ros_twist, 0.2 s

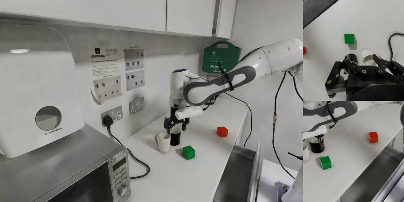R 573 168 136, 1 -2 -100, 45 89 -1, 88. Camera 238 785 585, 60 -72 -35, -77 -63 -1

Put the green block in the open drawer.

twist: {linear: {x: -0.114, y: -0.043, z: -0.175}, angular: {x: 0.00, y: 0.00, z: 0.00}}
gripper: {position: 0.088}
